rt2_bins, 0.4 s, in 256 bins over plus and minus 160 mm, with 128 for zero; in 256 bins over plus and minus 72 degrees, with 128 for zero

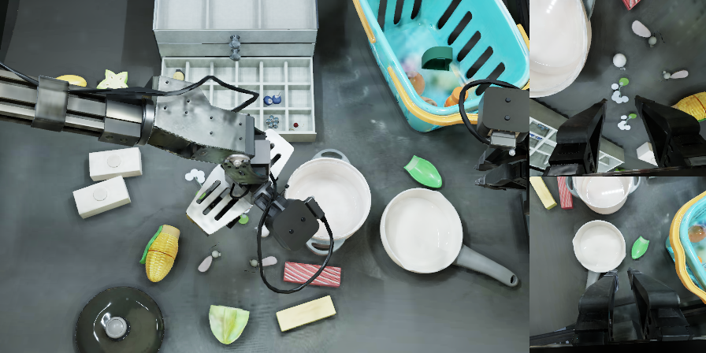R 23 -273 146, 7 45 -89, 99 -16 0, 11. L 25 27 39, 0 1 -100, -74 68 0, 34. Camera -254 -2 850, 36 -1 -93, 0 -100 1

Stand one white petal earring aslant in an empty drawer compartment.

0 128 128 128 128 128 128 213 128 128 109 128 128 128 116
